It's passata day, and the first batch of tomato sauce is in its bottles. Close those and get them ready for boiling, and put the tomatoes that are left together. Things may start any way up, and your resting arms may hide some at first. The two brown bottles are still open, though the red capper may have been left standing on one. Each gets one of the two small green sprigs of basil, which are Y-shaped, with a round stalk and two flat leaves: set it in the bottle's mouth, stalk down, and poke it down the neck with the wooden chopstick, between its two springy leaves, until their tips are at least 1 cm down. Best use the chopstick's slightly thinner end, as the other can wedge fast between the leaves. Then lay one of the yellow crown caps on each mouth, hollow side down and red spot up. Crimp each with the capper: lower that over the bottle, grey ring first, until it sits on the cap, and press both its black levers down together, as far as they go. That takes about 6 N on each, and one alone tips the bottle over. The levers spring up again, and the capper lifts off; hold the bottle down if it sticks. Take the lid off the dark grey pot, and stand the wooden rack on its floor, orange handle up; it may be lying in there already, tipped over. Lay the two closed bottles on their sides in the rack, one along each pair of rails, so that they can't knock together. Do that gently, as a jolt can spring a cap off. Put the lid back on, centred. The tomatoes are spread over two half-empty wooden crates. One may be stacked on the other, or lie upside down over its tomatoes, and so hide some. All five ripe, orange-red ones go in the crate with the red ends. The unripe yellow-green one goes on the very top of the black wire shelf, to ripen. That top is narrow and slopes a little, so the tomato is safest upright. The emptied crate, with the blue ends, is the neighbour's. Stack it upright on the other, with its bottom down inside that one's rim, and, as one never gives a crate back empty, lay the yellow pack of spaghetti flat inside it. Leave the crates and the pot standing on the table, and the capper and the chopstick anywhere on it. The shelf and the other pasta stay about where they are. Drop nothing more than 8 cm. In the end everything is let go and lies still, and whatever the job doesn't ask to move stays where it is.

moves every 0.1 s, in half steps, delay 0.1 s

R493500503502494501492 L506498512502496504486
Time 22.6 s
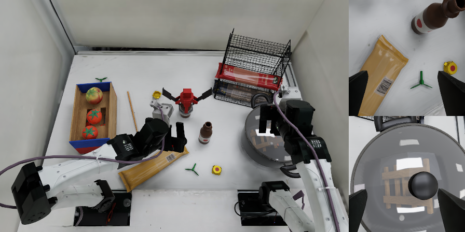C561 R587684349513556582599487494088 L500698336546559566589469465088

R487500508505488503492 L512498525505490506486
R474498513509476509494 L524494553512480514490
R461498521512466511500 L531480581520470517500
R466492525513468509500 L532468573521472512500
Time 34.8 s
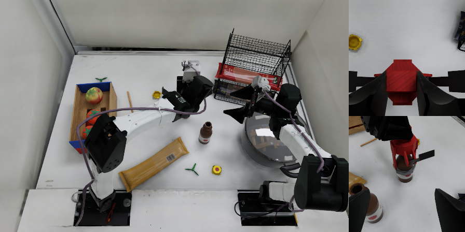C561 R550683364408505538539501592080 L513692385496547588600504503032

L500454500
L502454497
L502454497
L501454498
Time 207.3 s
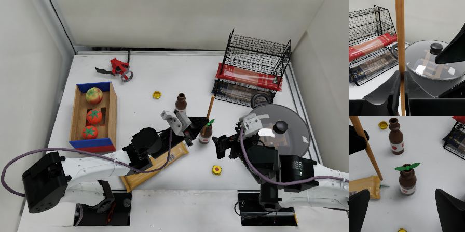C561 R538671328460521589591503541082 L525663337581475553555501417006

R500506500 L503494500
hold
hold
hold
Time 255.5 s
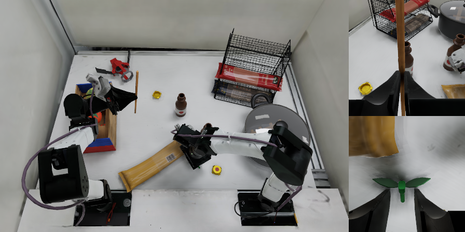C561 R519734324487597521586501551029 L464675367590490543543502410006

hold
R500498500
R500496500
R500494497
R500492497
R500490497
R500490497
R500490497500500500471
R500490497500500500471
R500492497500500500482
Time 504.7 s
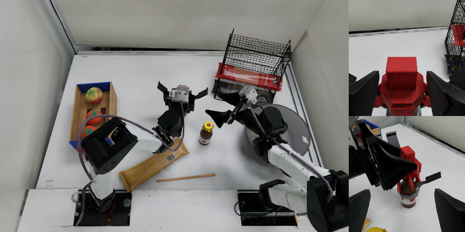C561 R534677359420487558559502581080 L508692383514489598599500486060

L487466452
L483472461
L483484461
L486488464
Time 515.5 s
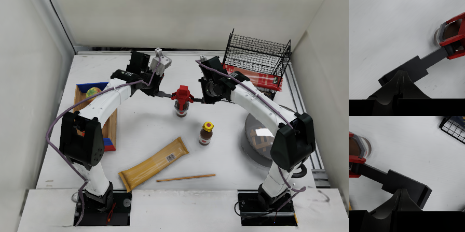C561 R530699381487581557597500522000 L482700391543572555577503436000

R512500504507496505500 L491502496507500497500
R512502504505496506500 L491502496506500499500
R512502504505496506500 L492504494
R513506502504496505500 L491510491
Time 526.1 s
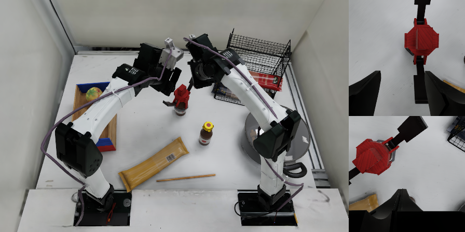C561 R519678383484580558597501524005 L493678382546565560577504436067

R497508500513480509540 L487454452551492462500
R499508492518470513536 L491466457549492461500
R492490490525460520532 L491470460549492461500
R483474496533454526518 L491466457550492460500
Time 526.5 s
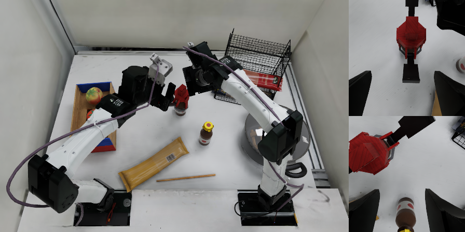C561 R519685381481581556595501531065 L490675370554544572579505438079

R479472502535450530500 L490468461548490460500
R481480503535448527500 L488476465546490462500
R481490503533450526500 L492506480536492469500
R479492502533452523500 L493536493526492477500
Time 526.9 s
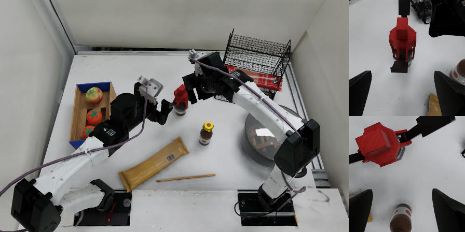C561 R519687377463572558587506549074 L489677361558521579580504440079

R481488503529460521500 L495538504519492484500
R481488506531464519500 L495544507514494488500
R484492506530466516500 L496542509512494489500
R488496504529470515500 L496548509510494492500
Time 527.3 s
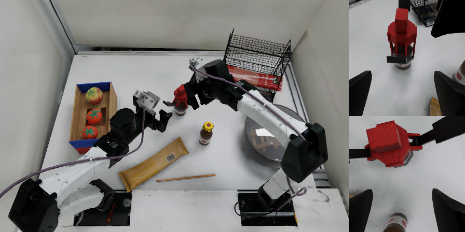C561 R518691376449565556578507562074 L489685360558512581581503442079

R489494502527474514500 L494546508509494494500
R481486509524476514500 L493532507509496494500
R476482513524478514500 L493522507509496494500
R475480514522480513500 L492518504508496496500
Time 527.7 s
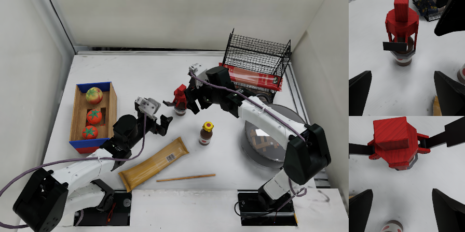C561 R516694375442560555572505570074 L489693361557511581582503442079

R479488512519482511500 L493518503505496496500
R485494507514486508500 L492514501504496498500
R485496507511488505500 L490510500
R484500509507490505500 L490508500
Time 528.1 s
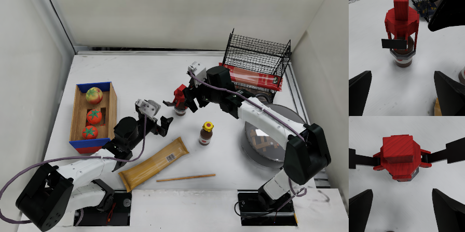C561 R514692377437554557568503573074 L489695361557509582582502442079

R483502510505490503500 L488510499
R482502512503490502500 L488512499
R485492511505490503500 L490514498
R486482510508492506500 L490514498
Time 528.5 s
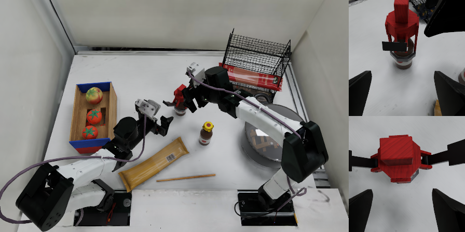C561 R513695378438555556568503573074 L489694362557508582582502442079

R490478508508492506500 L490514498
R491480506508492506500 L488514499
R491480506508492506500 L488514499
R491480506508492506500 L488514499
R491480506508492506500 L488514499
R491480506508492506500 L488514499
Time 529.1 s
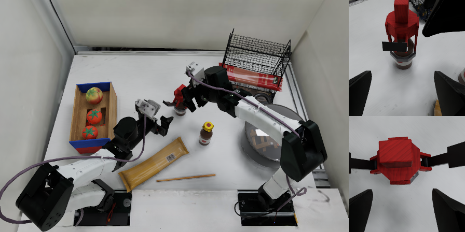C561 R513695378438555556568503573074 L489694362557507582582502442079

R491480506508492506500 L488514499
R492484504507494505500 L490514498
R494488501505496503500 L490514498
R497490500 L490514498
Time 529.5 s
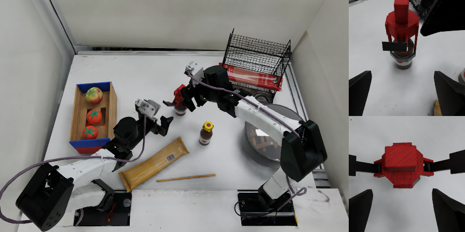C561 R511694378435552555566503575074 L489694362557507582582502442079

R499492502 L488514499
R500494500 L488514499
R500494500 L488514499
R500494500 L490514498
R500494500 L490514498
R500494500 L490514498
R500494500 L488514499
R500494500 L488514499
R500494500 L488514499
R500494500 L488514499
R500496500 L490514498
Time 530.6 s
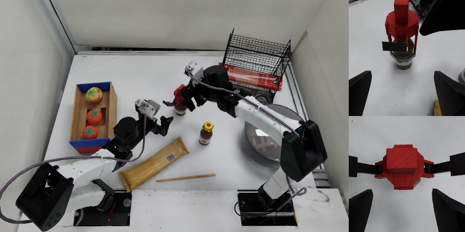C561 R511693379434552555565502576074 L489694362557507582582502442079

R500496500 L491512499
R500496500 L493508500
R501496498 L490508500
L490508500
L493510500
R494494505 L493508500
R485492514503500502500 L493510500
R475490522507500505500 L491510499
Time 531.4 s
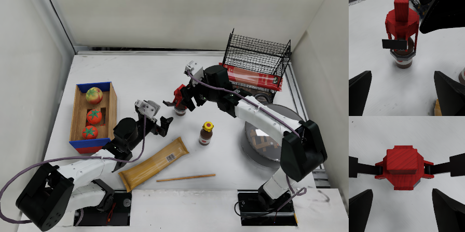C561 R511693379434551555565502576074 L489695361557507582582502443079

R473496525507500505500 L493510500
R474508526 L491510499
R476512520500502503500 L490510500
R476510517 L493510500
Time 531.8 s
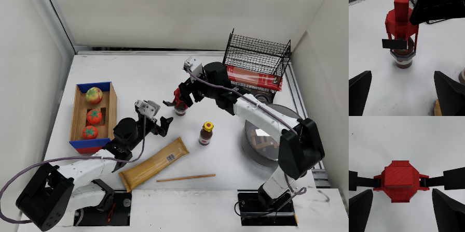C561 R508690382433547557565501576074 L489695361557507582582502443079

R476508513 L493510500
R477506516 L493510500
R482510512 L492510501
R486512510 L490510500
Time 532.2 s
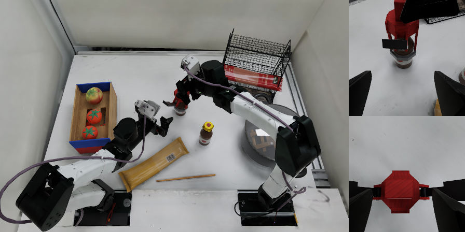C561 R506689385431545557564500577074 L489695361557507582582502443079

R487516505 L493510500
R488516506 L494508498
R490518503494504498500 L494508498
R494520501494504498500 L493510500
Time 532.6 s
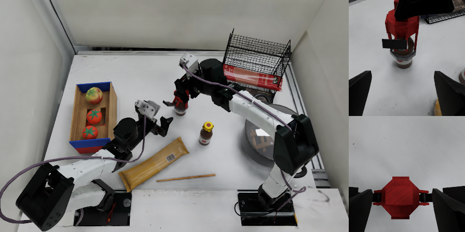C561 R505688386431544558564500577074 L489695361557507582582502443079

R496522499494504498500 L490508500
R496522499494504498500 L490510500
R496522499494504498500 L491510499
R496522499494504498500 L493510500
R496522499494504498500 L493510500
R497520500494504498500 L493508500
R499516502496504499500 L493508500
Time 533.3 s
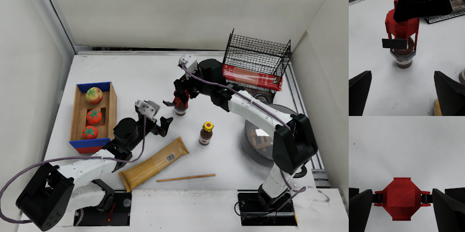C561 R504689385431545557564500577074 L489695361557507582582502443079

R502508501 L493508500
L493508500
L493508500
L493508500
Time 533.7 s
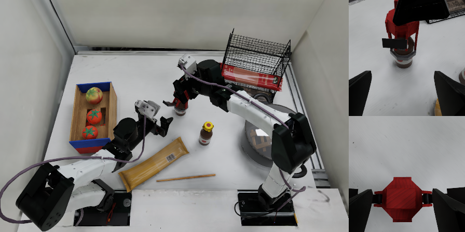C561 R504690386432545557565501576074 L489695361557508582582503443079

L493506500
L493506500
L496506499
L496506499
L496504499
L496506499
L496506499
L493506500
L493506500
L493506500
L496506499
L496506499
L496506499
L496506499
L496506499
L496506499
hold
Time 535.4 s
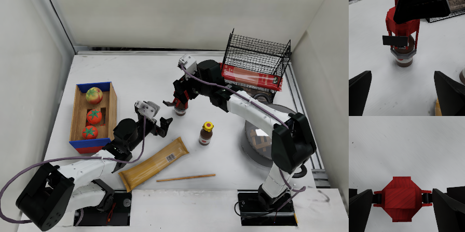C561 R504691386432546558565502576074 L489696361557508582582503443079

hold
hold
R500500500500500500460
R500500500500500500460
R500500500500500500460
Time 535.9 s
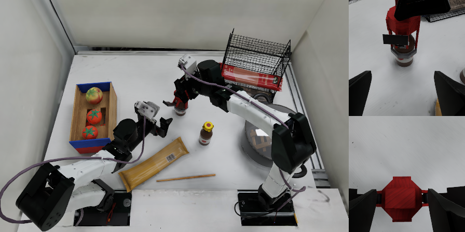C561 R504691386432546558565502576049 L489696361557508582582503443079

R500500500500500500464
R500500500500500500469
R500500500500500500469
R500500500500500500469
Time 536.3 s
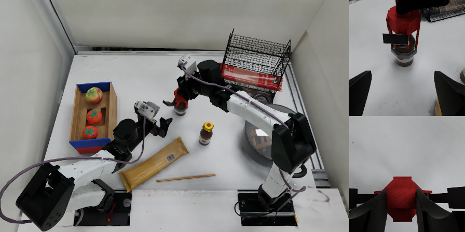C561 R504691386432546557565502576032 L488696361556508582582503443079

R500498500
hold
R500496500
R500496500
R499494502
R499492502
R499490502
R499490502
R500488503
R499486502
R499484502
R499484502
R500482503
R500480503
R499476502
R499474502
R500470503
R499466502
R498462503
R498460503
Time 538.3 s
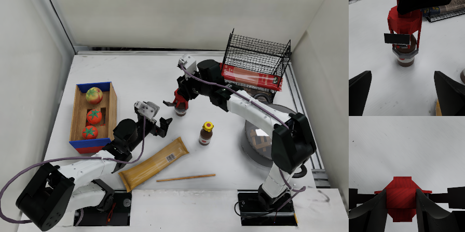C561 R504691385433547557565502576032 L488696361556508582582503443079

R497456505
R497454505
R497450508
R495446507507500505490
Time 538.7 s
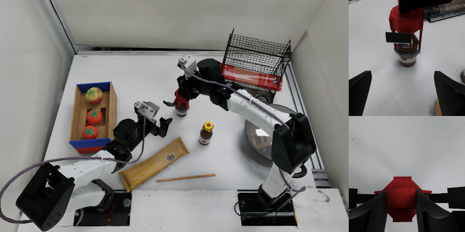C561 R504690385433549556565502576032 L488696361556508582582503443079

R495442507507500505490
R494440508507500505490
R494436508508500506490
R493434510510500507490
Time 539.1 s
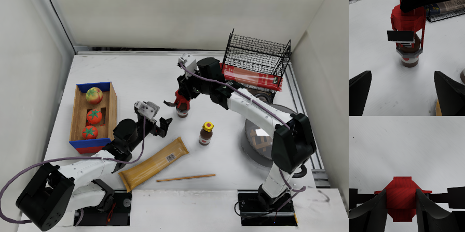C561 R505689385434550556566503575032 L488696361556508582582503443079

R493434510510498507490
R494436508508498506490
R494438508508498506490
R493438510510498507490
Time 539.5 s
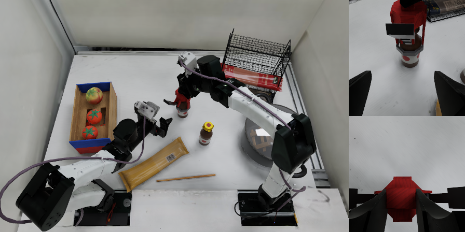C561 R505687385434551556566503575032 L488696361556508582582503443079

R493446510510498507490
R494448508510498507490
R493446510511498508490
R493446510511498508490
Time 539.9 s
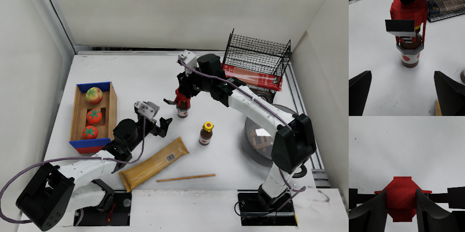C561 R505686384434551555566503575032 L488696361556508582582503443079

R493448510511498508490
R493446510511498508490
R493446510511498508490
R493448510511498508490
R493448510511498508490
R493448510511498508490
R493448510511498508490
R493448510510498507490
R493448510510498507490
R494456508510498507490
R498472503507500505490
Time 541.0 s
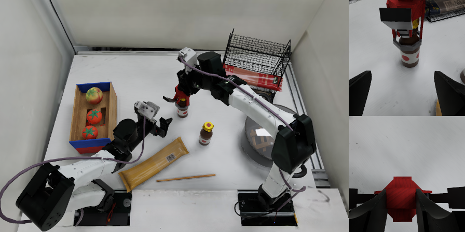C561 R504683385433549557566502575032 L488696361556508582582503443079

R499480502
R499478502505500503490
R499480502505498503490
R499480502505498503490
R499478502505498503490
R499480502505500503490
R499480502505498503490
R499478502505498503490
R499478502505500503490
R499480502505500503490
R500478500505498503490
R501476498
R502474497505500503490
R502472494
R502470494
R505470493
R503470492505498503490
R505470493505500503490
R502470494505500503490
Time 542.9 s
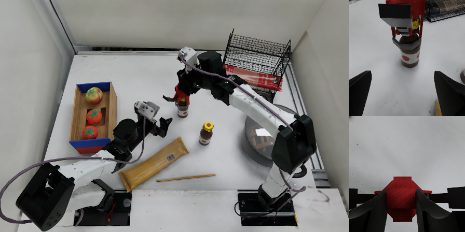C561 R504682385433549557566502575032 L488696361556508582582503443079

R502472494505500503490
R503472495
R502472494
R503472495
R503472495505500503490
R503472495
R502472494
R502472494
R503472495505498503490
R503472495
R503472495
R502472494
R502472494
R502474497
R502478497
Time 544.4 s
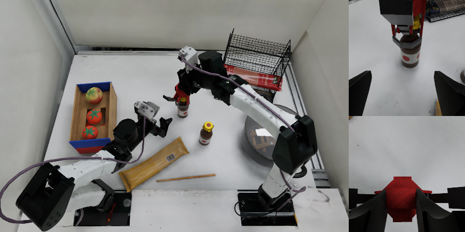C561 R504681385433548557566502575032 L488696361556508582582503443079

R501482498
R500482497
R500482497
R500482497
R500482497
R500482497
R500482497
R500484497
R500488500
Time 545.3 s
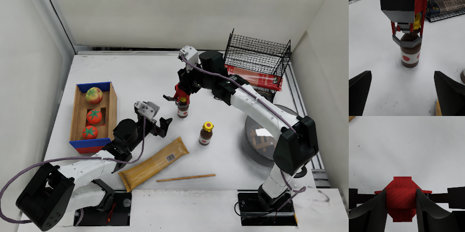C561 R504680385433547557565502576032 L488696361556508582582503443079

R500494500
R499496502
R500496503
R503496500
R502496497
R505494493
R507496493
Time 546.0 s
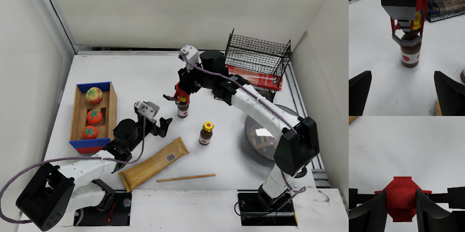C561 R504679384432546557565502576032 L488696361556508582582503443079

R506502495
R505508496
R505516496
R504518498
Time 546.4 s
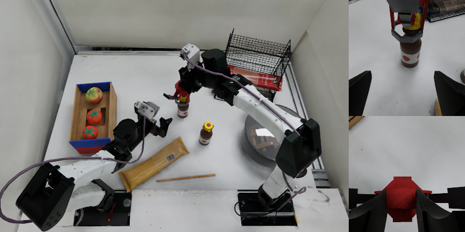C561 R505676384432544558565501576032 L488696361556508582582503443079

R504518498
R504518498
R504518498
R504518498
R504518498
R504518498
R504516498
R502514497
R501508498
